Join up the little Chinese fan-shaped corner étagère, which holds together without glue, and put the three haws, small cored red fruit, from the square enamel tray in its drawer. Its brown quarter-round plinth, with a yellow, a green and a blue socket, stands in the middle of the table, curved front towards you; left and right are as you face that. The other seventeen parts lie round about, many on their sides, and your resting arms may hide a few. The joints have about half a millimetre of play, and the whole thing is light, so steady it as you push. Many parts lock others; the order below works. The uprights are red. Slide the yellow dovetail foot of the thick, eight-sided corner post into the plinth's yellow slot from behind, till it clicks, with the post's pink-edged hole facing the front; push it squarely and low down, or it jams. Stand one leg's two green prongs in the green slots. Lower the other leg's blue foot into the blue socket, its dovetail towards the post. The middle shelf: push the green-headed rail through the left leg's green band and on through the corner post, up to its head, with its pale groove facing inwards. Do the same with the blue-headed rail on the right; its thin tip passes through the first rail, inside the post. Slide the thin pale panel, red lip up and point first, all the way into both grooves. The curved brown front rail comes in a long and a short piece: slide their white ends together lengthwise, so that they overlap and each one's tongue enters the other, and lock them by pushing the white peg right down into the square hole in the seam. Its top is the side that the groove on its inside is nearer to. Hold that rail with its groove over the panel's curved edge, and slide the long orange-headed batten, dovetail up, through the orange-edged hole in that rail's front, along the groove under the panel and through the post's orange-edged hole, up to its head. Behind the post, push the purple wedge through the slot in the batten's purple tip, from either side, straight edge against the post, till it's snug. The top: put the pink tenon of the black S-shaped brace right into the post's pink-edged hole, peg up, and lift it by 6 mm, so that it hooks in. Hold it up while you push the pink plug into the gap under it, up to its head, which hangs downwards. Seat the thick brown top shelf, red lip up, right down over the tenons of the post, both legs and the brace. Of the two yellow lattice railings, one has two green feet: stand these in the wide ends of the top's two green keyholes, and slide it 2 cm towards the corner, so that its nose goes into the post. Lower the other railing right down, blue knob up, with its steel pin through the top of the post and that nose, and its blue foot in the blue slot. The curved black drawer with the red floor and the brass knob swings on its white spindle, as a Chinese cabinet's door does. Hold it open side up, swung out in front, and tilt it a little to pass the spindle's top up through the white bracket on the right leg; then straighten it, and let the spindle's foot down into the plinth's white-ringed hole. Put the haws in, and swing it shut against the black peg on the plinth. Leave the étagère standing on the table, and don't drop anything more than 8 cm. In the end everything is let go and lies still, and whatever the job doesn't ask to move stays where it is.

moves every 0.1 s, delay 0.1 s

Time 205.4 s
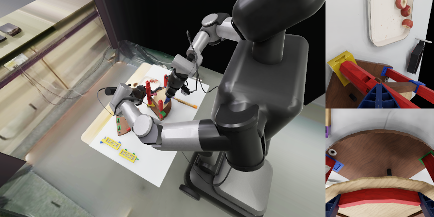C559 R505698387472596506482501402091e566613432 L476695391531573561530432566000e493624301

R496500500
R494500500e493490500
R493500501e492489500
R493499502
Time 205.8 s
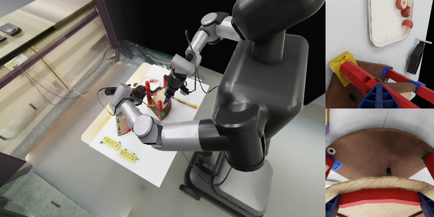C559 R504698386472596505482500402091e565611432 L476696391531573561530432567000e493624301

R496499502
R497500502
R497500502
R497500502
R497500502
R497500502
R497500502
R497500502
R497500502
R497500502
R497500502
R497500502
R497500502
R496500502500500500490
R495500502
